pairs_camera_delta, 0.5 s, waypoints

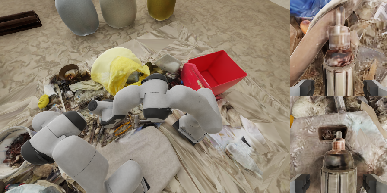R -305 144 990, 7 31 95, -86 -45 22, 72. L -618 302 983, -1 62 78, 13 -77 62, 63. Camera 1051, 0 -44 -90

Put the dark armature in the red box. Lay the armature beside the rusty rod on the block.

R: position x=-4 y=-2 z=+3 rotation rx=+0.4 ry=+0.3 rz=+0.0 grip=+2 | L: position x=-1 y=+2 z=+3 rotation rx=+0.5 ry=-0.6 rz=+0.0 grip=+2
